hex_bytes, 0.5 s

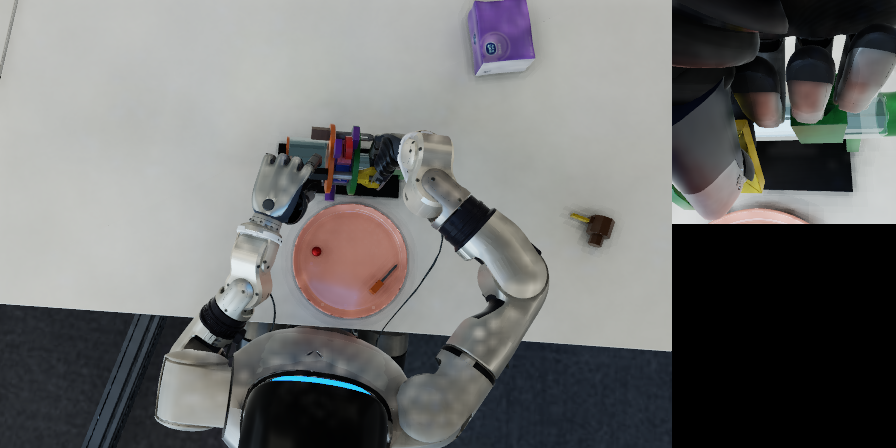R 57 781 166, -36 72 -59, 3 -63 -78, 6, tips -8 -88 120, -11 -107 120, -1 -82 78, 13 -84 74, 29 -88 66. L -31 778 170, 67 68 31, 11 -51 86, 25, tips 21 71 133, 19 109 132, 20 80 83, 32 82 74, 44 86 63. Camera 899, 0 99 12, 100 0 0

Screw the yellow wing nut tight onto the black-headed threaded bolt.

800800800800800800FFF8008008008008008008008008008008008008008008007FD7FC7F8A5F80259EAB3800800800800800800800800800800800800800800800
